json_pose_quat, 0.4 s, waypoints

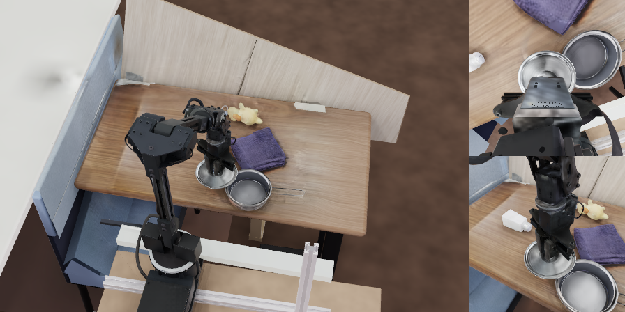R 231 -32 67, -2 0 -100, -45 -89 1, 12. Camera -620 -240 1176, 62 12 -77, 19 -98 0
{"arm": {"position": [0.231, -0.032, 0.067], "rotation": [0.001, 0.973, -0.232, -0.009], "gripper": 0.012}}

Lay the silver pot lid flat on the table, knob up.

{"arm": {"position": [0.265, 0.129, 0.077], "rotation": [-0.001, 0.996, -0.084, 0.006], "gripper": 0.005}}
